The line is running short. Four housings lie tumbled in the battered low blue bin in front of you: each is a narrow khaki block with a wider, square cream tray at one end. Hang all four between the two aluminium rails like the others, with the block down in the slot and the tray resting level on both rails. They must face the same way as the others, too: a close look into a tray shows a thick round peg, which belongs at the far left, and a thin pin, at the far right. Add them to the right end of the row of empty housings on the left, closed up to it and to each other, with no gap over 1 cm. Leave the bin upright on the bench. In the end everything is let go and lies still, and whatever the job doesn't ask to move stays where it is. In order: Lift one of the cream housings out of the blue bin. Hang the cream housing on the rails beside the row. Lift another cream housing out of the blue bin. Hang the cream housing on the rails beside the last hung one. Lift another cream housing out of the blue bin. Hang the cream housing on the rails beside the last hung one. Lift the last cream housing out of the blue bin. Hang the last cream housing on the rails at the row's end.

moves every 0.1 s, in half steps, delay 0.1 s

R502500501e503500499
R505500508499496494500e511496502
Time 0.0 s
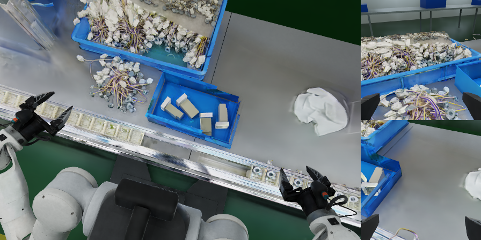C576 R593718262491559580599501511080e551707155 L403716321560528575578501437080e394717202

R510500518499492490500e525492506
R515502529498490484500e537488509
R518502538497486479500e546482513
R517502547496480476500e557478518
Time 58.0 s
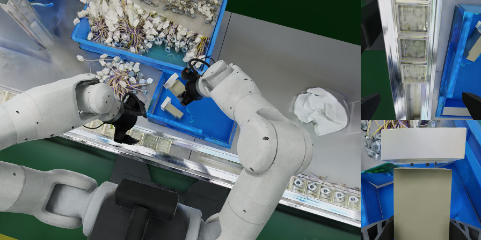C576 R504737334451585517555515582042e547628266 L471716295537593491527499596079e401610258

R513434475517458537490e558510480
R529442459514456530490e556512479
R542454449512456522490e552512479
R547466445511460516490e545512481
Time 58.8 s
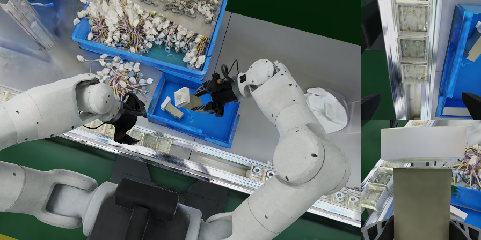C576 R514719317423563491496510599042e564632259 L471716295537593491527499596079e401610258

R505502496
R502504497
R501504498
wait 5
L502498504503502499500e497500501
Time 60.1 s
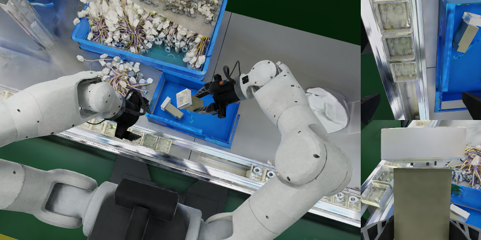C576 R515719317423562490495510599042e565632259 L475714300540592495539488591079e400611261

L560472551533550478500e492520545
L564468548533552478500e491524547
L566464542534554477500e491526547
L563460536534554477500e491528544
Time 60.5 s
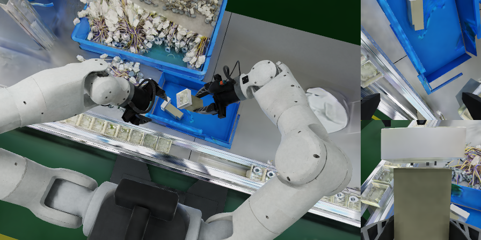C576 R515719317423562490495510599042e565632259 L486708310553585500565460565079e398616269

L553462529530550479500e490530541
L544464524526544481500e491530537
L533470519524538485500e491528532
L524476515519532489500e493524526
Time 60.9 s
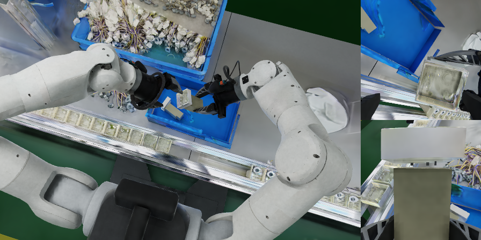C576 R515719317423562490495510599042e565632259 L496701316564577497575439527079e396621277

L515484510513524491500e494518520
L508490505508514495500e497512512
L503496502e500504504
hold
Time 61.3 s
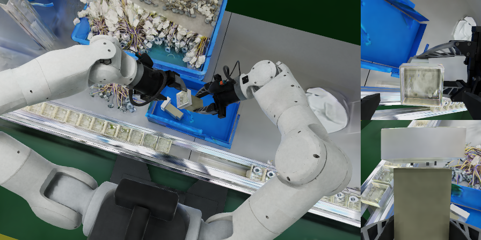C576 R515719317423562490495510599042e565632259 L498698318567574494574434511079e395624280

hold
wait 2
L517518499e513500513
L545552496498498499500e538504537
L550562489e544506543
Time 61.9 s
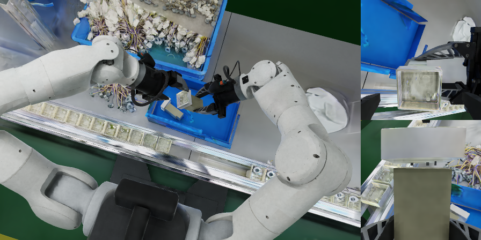C576 R515719317423562490495510599042e565632259 L501700319567574495574433511079e397625282

L526538486e524506525
L507510493
hold
hold
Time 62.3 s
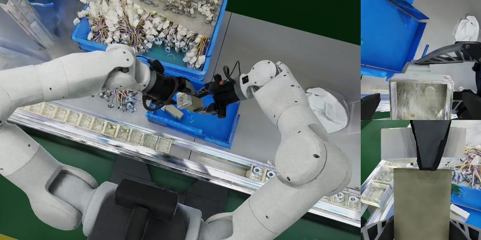C576 R515719317423562490495510599042e565632259 L506707317567574494574434512079e401625287

hold
L500500500499500497460
L500500500498500499460
L500502500500500500473
L500500500500500500488
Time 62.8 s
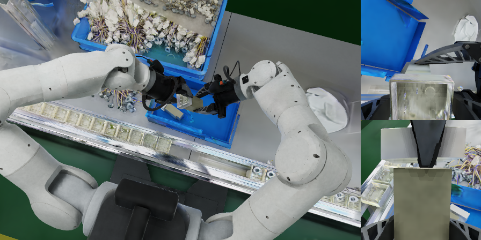C576 R515719317423562490495510599042e565632259 L506707317568574494574433512051e401626287

L500500500500500500488
L500500500500500500488
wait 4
R500500500500500500514
R500500500500500500514
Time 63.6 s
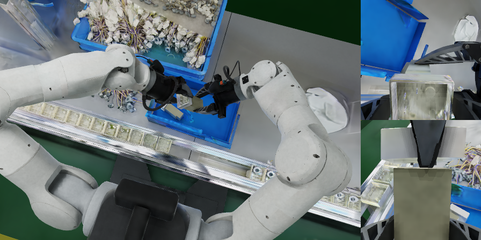C576 R515719317423563490495510599043e565632259 L506707317567574494574433512051e401626287

R500500500500500500510
hold
hold
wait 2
R536470504500500500525
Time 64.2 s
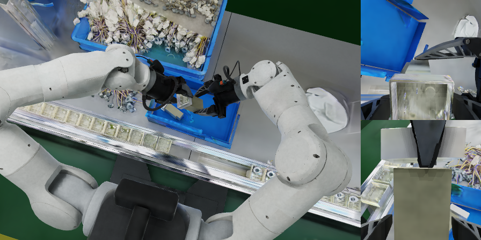C576 R515719317423563490495510599054e565632258 L506707317567574494574433512051e401626287

R570442509500500500525
R590428520503504499514
R589430517
R552458512
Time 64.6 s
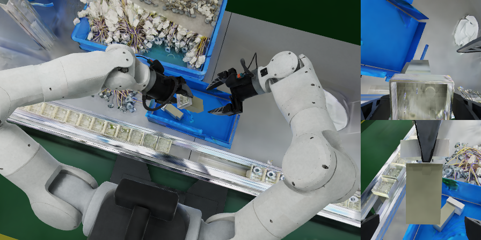C576 R528708318423563488494511599079e568632256 L506707317567574494574433512051e401626287

R517488506
hold
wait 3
L500500500470468502490
L500500500439434506490
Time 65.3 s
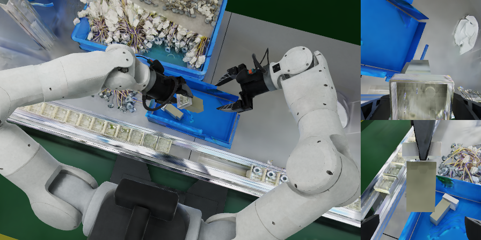C576 R532705319423563490495510599079e570632254 L506707317568573494573434519051e401626287

L497502501431424508490
L496500502432424506490
L497500501432426506490
L497500501430426505490
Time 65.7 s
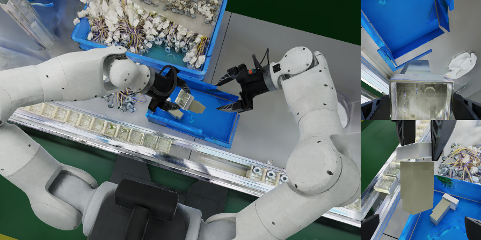C576 R532705319423563490495510599079e570632254 L506707317568573494546464581051e402625286

L498500499460458503490
L498502499492490502490
hold
hold
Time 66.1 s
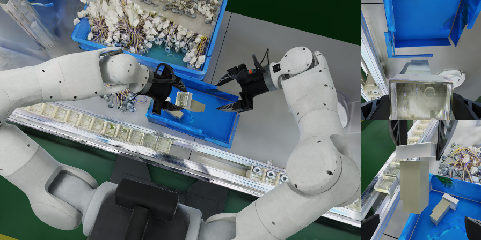C576 R532705319423563490495510599079e570632254 L506707317567574494524486596051e401625286

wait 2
L502506497500502504490e511496502
L501524484496504521490e536484507
L501544465492506538490e569474511
L501556446491508551490e597468512
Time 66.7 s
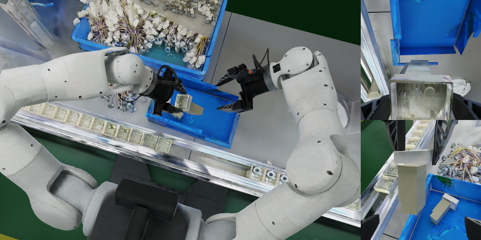C576 R532705319423563490495510599079e570632254 L505710315559580492526491596051e407623287

L498562430487508561490e619470510
L495560416488510563490e630478505
L492554409490510560490e627488498
L492544409490508553490e616498494
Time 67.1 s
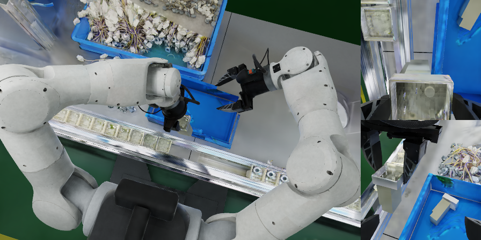C576 R532705319423563490495510599079e570632254 L503723300518597482530512595051e429618288

L492532424492506542490e592504490
L495518452495504526490e556506494
L500506481499502509490e523504498
L502502497
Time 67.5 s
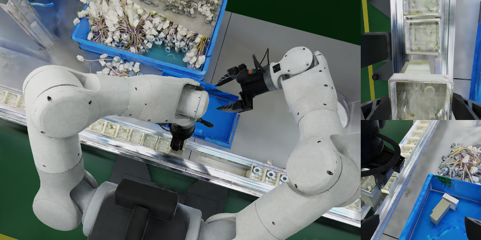C576 R532705319423563490495510599079e570632254 L502728287492597477529524593051e446618287

hold
hold
hold
L501508498
L501516498
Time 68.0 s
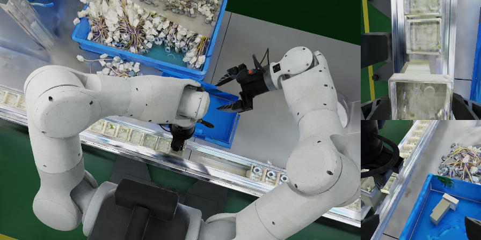C576 R532705319423563490495510599079e570632254 L502729287492597477529524593051e446618287

L499512497
L498508499e514496490
L497508501e516494489
L496508507
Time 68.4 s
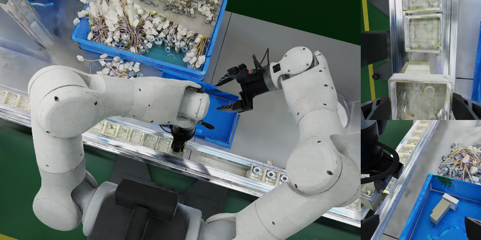C576 R532705319423563490495510599079e570632254 L502731286493597477529524593051e448618287

L498508506
L500506507
L500506504
L497506501506500499490
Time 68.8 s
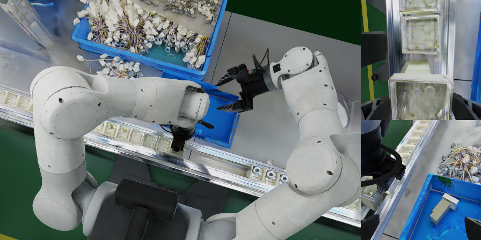C576 R532705319423563490495510599079e570632254 L502732287493597477529524593051e449618286

L496508495511500498490e503486481
L496506488515502495490e501476469
L493504486520502494490
L493502488514502497490
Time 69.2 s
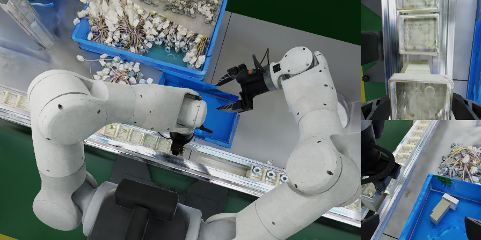C576 R532705319423563490495510599079e570632254 L502734286495599486529515595051e449616283

L495504490514502497490
L496508488516500494490
L495512490511502498490
L494516494506502499490
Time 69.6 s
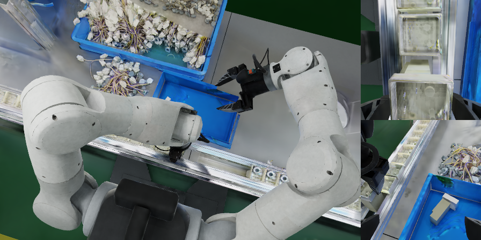C576 R532705319423563490495510599079e570632254 L501735284498600496529504595051e449613279

L498518496
L496520495503500499490
L498522496
L496514495
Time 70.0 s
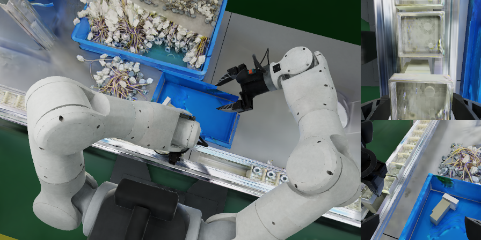C576 R532705319423563490495510599079e570632254 L501739283500600499530501595051e450613279

L496514500
L497518501
L496520500
L496516500
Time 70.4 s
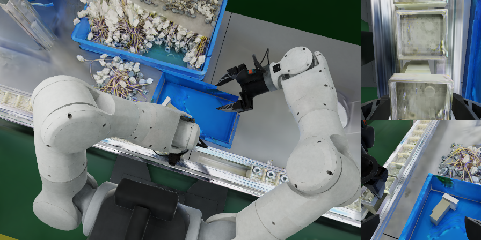C576 R532705319423563490495510599079e570632254 L501742283500600499530501595051e452615280

L497516501
L497514501
L498510499
L497510501
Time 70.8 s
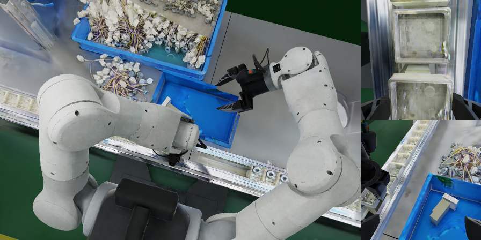C576 R532705319423563490495510599079e570632254 L501744283500600499530501595051e454616281

L496512500
L496510500
L497510501
L497510501
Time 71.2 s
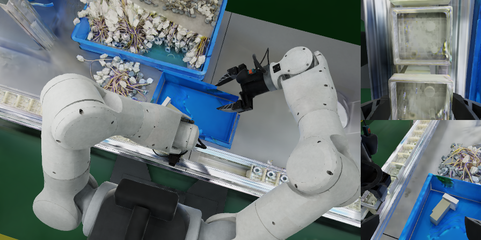C576 R532705319423563490495510599079e570632254 L501746283500600499530501595051e455617282

L496510500
L496510500
L497508501
L494508501
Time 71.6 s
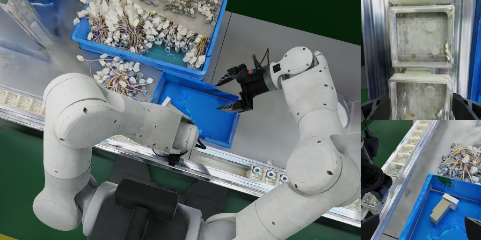C576 R532705319423563490495510599079e570632254 L500748283500600499530501595051e456618282

L494508501
L494508501
L497508501
L497510501
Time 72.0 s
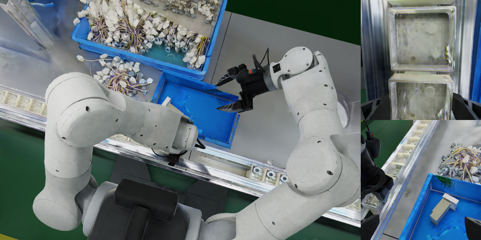C576 R532705319423563490495510599079e570632254 L500749283500600499530501595051e456618283

L497508501
L497504501
hold
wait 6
L497502501502500501514
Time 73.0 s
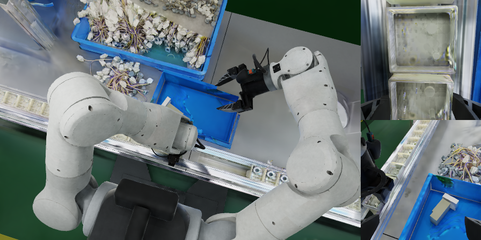C576 R532705319423563490495510599079e570632254 L500750283500600499530501595051e457619283

L497502501502500501512
L498500499500500500509
hold
hold
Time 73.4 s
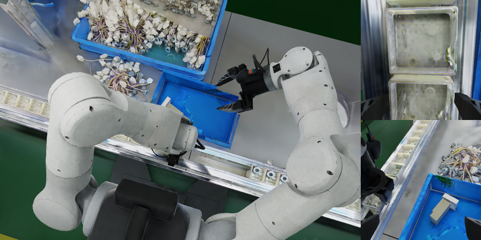C576 R532705319423563490495510599079e570632254 L500750283499600500530501595062e457618283

hold
L499470502500500500518
L500440500500500500518
L495412511499500483510
L484400518494500468500
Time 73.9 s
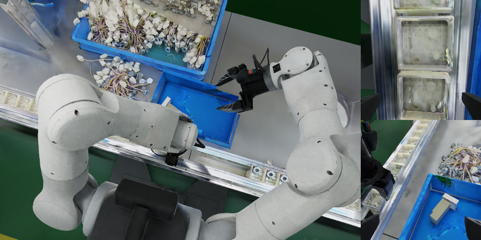C576 R532705319423563490495510599079e570632254 L499742283501600498530501595079e449615280

L459402526491498463500
L446410529491498463500
L438420529489498465500
L437426531489498462500
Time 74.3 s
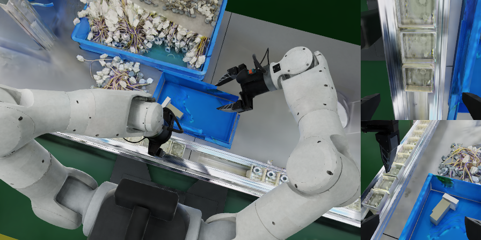C576 R532705319423563490495510599079e570632254 L491723288526596491531500595080e418611275

L463458521494496477500
L490488508500496493500
hold
hold
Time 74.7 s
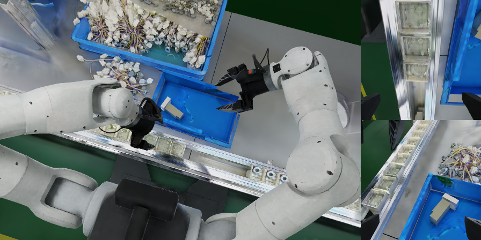C576 R532705319423563490495510599079e570632254 L484716291538592488530500595080e399615270

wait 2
R494500506e498502503
R479506522498508499500e490500512
R457514541495516497500e476500523
R435528553490522494500e464500534
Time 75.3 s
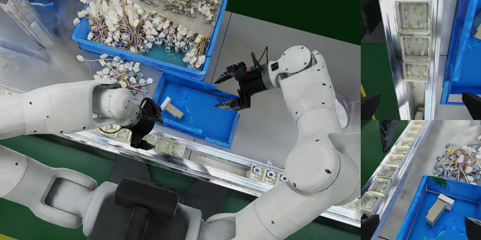C576 R530705322423563494501511599079e568632256 L484716291538592488530500595080e399615270

R419542562488526490500e454502542
R412560563485528483500e444506547
R408576558484530478500e434508550
R409594549482530472500e427512551
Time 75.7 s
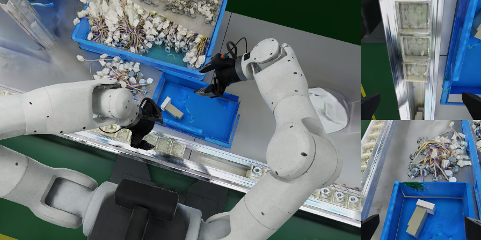C576 R516714336429570505525518595079e559633263 L484716291538592488530500595080e399615270

R416608531482530465500e423518550
R424616511481526459500e419522545
R435618487480520457500e416526541
R447614468483514453500e417528537
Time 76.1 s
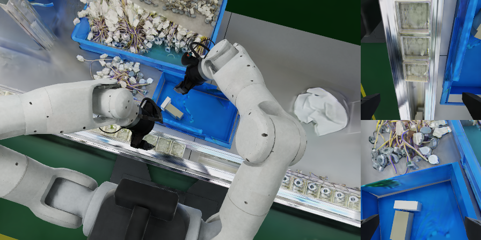C576 R502736343452587511552519583079e545636272 L484716291538592488530500595080e399615270

R459604452484508454500e422528528
R469590444486504455500e428528523
R479574444488500459500e437528517
R483554449490496467500e447524511
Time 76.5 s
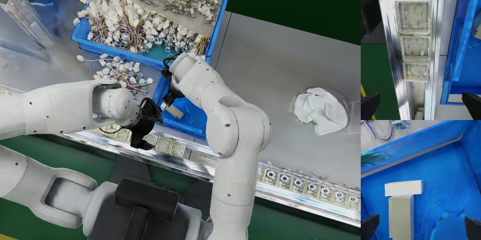C576 R497755335485599504564507577079e531641278 L484716291538592488530500595080e399615270

R489538457492496476500e460518507
R491522473495496485500e473512504
R491510487499498494500e487506501
R493504496
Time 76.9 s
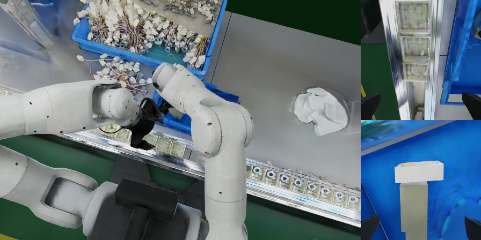C576 R496761329500600500563500577079e524644279 L484716291538592488530500595080e399615270

R495502497
R496502500
R496500500
R496500500
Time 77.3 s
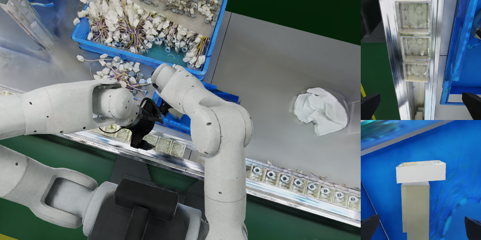C576 R496762329501600500563500577079e523644279 L484716291538592488530500595080e399615270

hold
hold
hold
hold
R500512500500500500468
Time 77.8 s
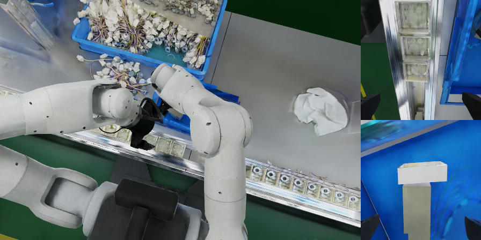C576 R495762328500600500563500577079e523644279 L484716291538592488530500595080e399615270

R501524498500500500468
R502528497500500500481
R504530498e517526511
R504532498e519528512
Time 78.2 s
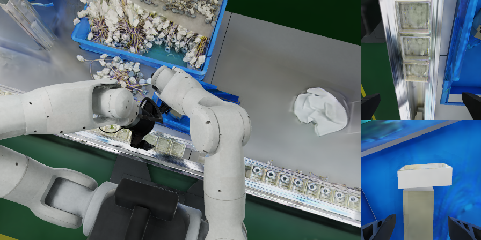C576 R495766328500600500563500578048e523647280 L484716291538592488530500595080e399615270

R502532497
R503532499
R504532500
R504532498
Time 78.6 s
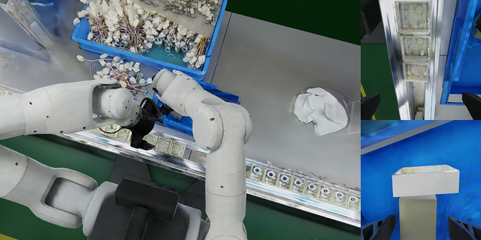C576 R495772328500600500563500578048e525652282 L484716291538592488530500595080e399615270

R504520498500500500470
R503508499500500500470
R504502500498500499483
R504502500499500497487
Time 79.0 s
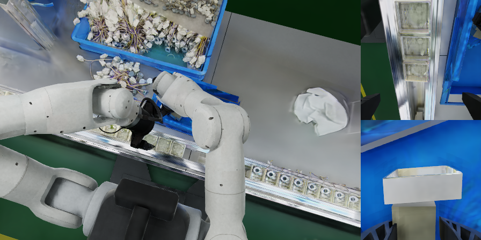C576 R495775328499600500563500578032e525654283 L484716291538592488530500595080e399615270

R504502500501500498487
R506502499500500500487e509502501
R504466498
R504430498
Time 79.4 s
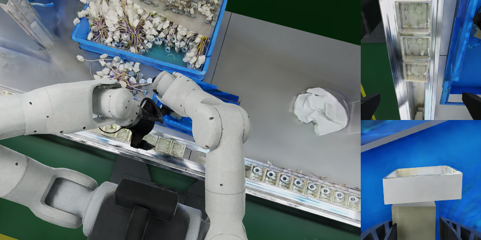C576 R495774328500600500563500578032e525653282 L484716291538592488530500595080e399615270

R500404507
R504400512
R502402511
R502402511
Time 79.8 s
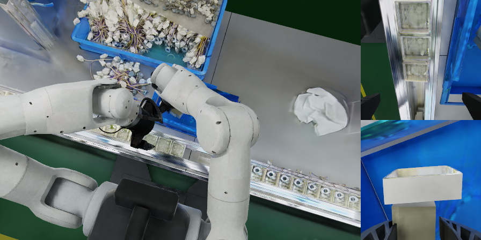C576 R495758327500600498563501578032e527643279 L484716291538592488530500595080e399615270

R502438508
R502474508
R502496501
R501496503
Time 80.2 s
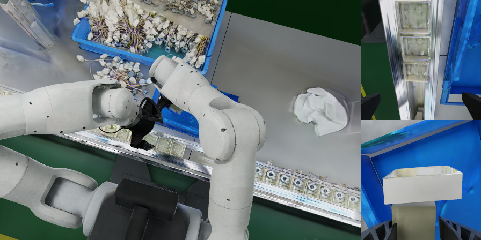C576 R495748328500600499563501578032e528636275 L484716291538592488530500595080e399615270

R501496503
hold
hold
hold
